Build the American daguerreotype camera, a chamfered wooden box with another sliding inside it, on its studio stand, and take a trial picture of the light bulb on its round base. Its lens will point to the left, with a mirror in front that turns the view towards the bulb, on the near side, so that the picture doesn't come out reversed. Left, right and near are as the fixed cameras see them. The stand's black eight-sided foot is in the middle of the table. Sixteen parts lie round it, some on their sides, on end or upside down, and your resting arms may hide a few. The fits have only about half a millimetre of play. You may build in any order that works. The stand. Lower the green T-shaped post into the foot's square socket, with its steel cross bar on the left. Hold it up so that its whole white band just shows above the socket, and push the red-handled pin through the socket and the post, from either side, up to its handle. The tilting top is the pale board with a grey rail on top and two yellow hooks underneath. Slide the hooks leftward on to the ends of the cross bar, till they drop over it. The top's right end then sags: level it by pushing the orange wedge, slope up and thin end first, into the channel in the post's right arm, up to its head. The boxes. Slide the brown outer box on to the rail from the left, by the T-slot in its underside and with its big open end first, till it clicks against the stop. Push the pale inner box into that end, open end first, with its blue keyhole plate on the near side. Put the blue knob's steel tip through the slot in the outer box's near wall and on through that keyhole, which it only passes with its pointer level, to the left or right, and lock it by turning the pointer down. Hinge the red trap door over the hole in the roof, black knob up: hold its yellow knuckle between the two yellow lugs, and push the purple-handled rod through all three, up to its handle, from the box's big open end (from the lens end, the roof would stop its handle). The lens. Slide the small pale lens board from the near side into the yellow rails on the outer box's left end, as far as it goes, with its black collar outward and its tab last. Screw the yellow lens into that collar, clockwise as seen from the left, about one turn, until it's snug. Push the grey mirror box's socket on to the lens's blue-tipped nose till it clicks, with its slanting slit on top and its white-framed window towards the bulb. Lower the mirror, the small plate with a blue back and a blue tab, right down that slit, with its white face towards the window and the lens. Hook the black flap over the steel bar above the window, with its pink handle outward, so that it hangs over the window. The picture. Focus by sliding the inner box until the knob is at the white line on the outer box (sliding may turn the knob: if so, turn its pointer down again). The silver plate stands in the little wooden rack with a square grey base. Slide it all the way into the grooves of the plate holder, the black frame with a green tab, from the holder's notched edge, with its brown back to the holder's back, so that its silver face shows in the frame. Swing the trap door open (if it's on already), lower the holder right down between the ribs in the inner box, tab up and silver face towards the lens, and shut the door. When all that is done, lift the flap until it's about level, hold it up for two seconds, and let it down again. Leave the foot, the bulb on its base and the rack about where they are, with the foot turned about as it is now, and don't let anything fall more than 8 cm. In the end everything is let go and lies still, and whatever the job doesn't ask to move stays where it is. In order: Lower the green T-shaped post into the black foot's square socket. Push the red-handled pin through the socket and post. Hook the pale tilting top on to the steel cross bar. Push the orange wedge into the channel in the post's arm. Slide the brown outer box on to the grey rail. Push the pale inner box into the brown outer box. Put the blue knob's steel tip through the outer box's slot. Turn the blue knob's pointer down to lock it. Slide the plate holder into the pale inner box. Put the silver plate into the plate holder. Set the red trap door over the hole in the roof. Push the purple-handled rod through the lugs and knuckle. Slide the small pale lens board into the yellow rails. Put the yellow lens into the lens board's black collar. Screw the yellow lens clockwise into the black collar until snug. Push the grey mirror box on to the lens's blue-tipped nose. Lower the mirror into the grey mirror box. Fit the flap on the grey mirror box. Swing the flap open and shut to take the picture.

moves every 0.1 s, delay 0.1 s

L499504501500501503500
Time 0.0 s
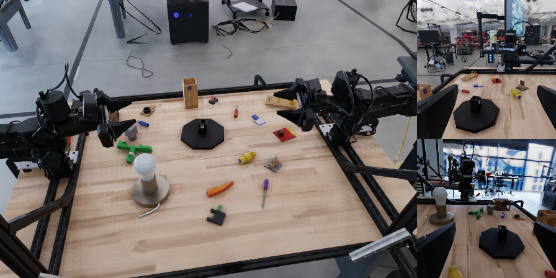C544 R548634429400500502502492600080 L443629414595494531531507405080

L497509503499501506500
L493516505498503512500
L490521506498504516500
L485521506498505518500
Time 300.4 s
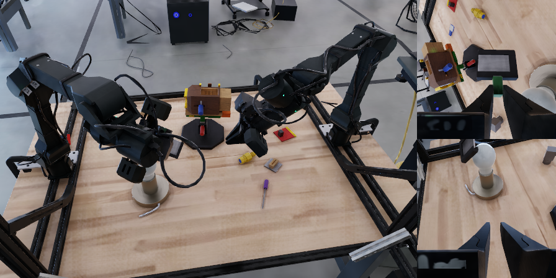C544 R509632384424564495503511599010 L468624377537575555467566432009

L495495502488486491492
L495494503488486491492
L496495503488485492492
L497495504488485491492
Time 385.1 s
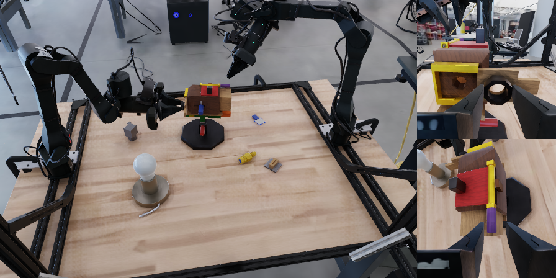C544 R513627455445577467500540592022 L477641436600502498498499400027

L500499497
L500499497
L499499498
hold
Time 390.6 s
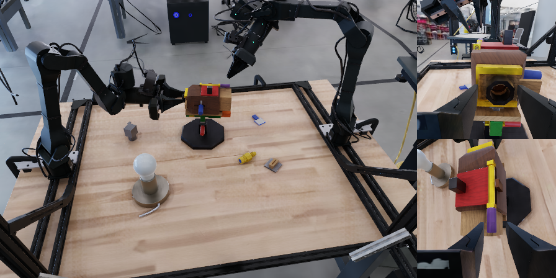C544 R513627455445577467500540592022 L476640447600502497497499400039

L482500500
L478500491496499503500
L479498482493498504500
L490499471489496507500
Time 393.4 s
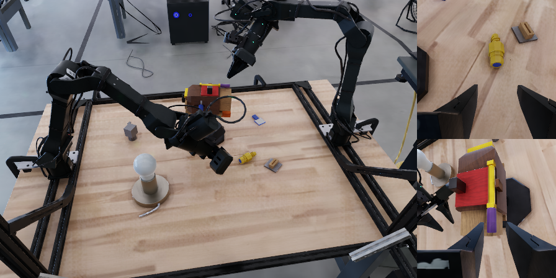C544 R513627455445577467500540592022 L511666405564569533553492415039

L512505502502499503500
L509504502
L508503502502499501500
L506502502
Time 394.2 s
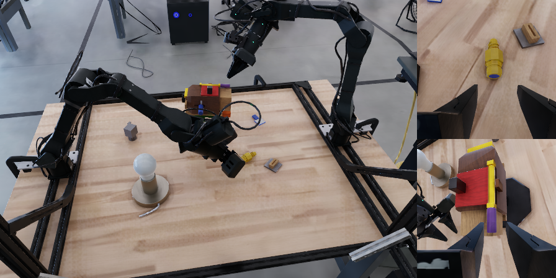C544 R513627455445577467500540592022 L518669407560570538554499416039

L504502502501499501500
L503501501
hold
hold
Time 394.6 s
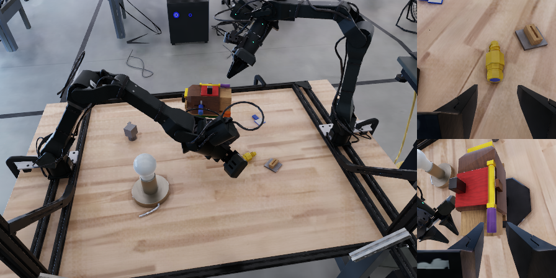C544 R513627455445577467500540592022 L519670408559570539555500417039

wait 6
L502503502
L505506504
L509511507
L512513507
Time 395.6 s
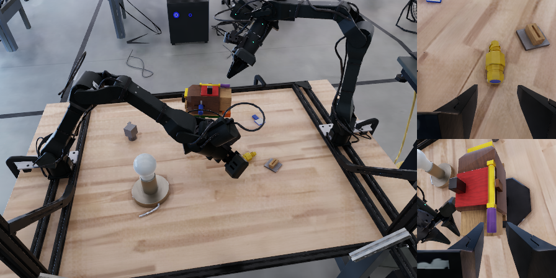C544 R513627455445577467500540592022 L520672408559570539555500417039

L510510506
L507508505
L507507504
L507507504
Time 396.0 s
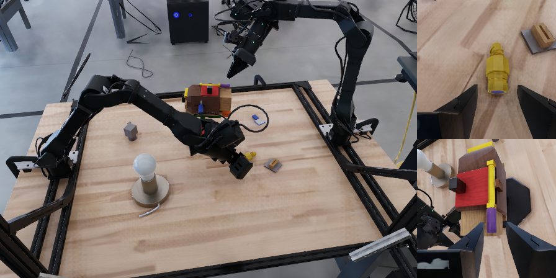C544 R513627455445577467500540592022 L524676411559570539555500417039

L506505503
L503503502
L502502501
L503503501
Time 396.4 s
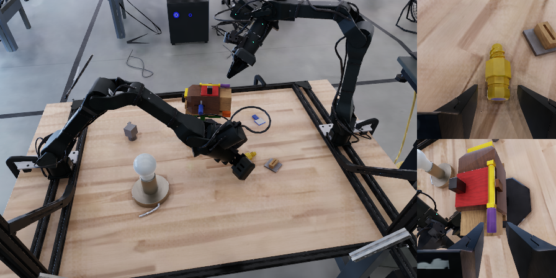C544 R513627455445577467500540592022 L525678412559570539555500417039

L503504502
L503504502
L502503502
L502501501500500500460
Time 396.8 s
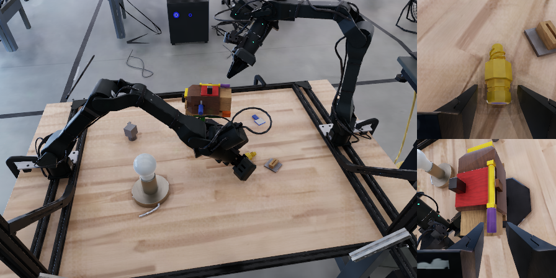C544 R513627455445577467500540592022 L526679413559570539555500417039

L501501501500500500460
L501500500500500500473
L500500500500501500479
L500500500500501500479
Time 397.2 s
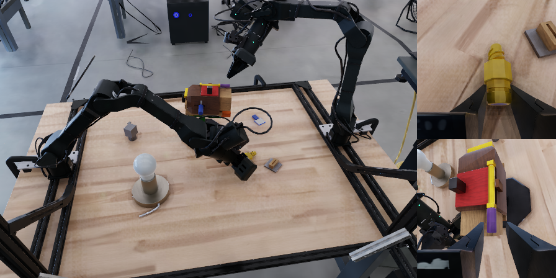C544 R513627455445577467500540592022 L527680413559570539555500417022

L500500500500500500479
hold
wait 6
L500495500
L499490500
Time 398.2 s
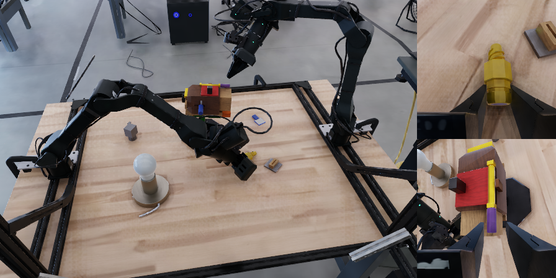C544 R513627455445577467500540592022 L527680413559571539555500416022

L498479499
L497469498501501500490
L492458496504503500490
L488452494506505499490
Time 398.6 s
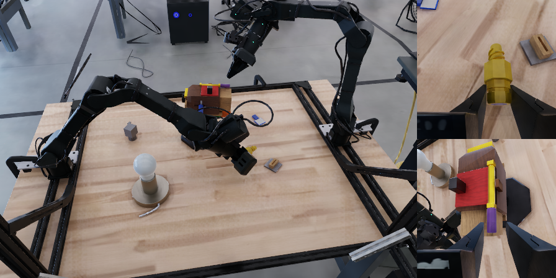C544 R513627455445577467500540592022 L525669412559570539554502416022

L484449495509507499490
L481449496510507500490
L478449500512508501490
L477449503513509500490
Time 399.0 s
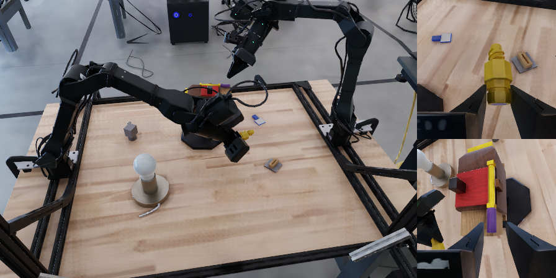C544 R513627455445577467500540592022 L519648411564565542545513411022

L475452505515509500490
L473455508517509501490
L471460510518508501490
L471464511518508501490
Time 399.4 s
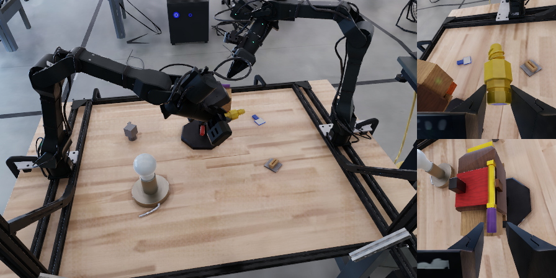C544 R513627455445577467500540592022 L509629413570555546532533411022

L470470513518507501490
L470474514518507502490
L470480514519506503490
L470483515519505503490
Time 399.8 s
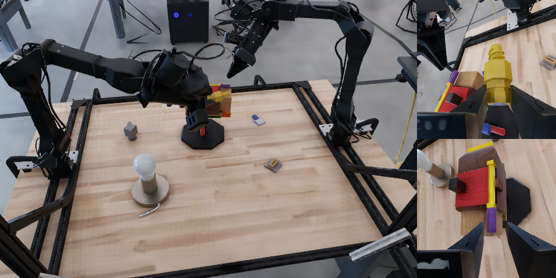C544 R513627455445577467500540592022 L497618419573545551522555419022

L470489516519505503490
L470492516519505503490
L470497517519503503490
L470501517519503504490
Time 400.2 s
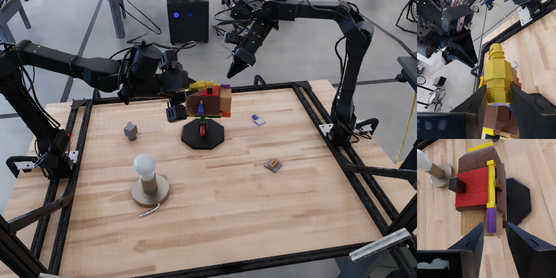C544 R513627455445577467500540592022 L485614425575534556514575435022

L470504517520502504490
L470508518519502504490
L471513518519501505490
L472516518519500505490
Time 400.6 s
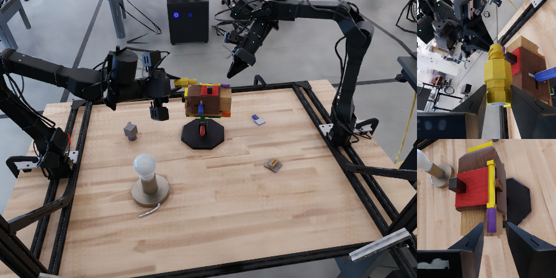C544 R513627455445577467500540592022 L475616432575524561509588454022

L483511511512501503490
L484513512511500503490
L481517514513500503490
L483518513512499503490
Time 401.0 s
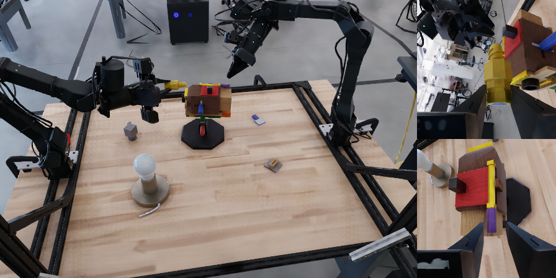C544 R513627455445577467500540592022 L466623438575515565503597474022

L485518513511499503490
L485522514511499503490
L484526515511499504490
L489523513509499503490
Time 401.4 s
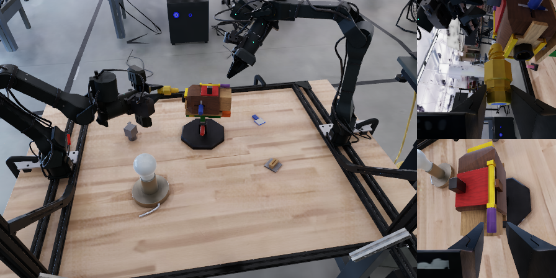C544 R513627455445577467500540592022 L460630443573509567499599487022

L493520512507499502490
L496517510506500502490
L497514508505500501490
L498509505503500501490
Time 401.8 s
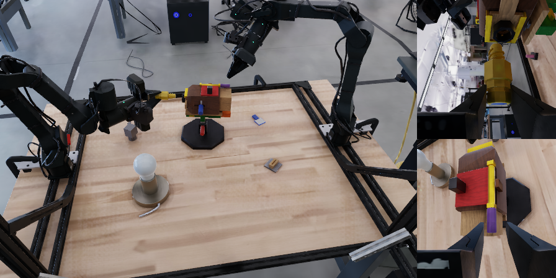C544 R513627455445577467500540592022 L457638448573505568496600497022

L503505501
L506504501
L507501501
L506501501501499499490
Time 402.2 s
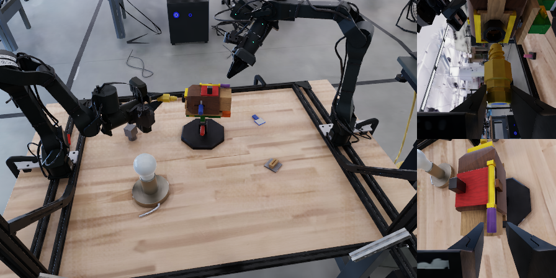C544 R513627455445577467500540592022 L459640449573504568495600498022

L505501502
L505499501
L505499501
L505500500
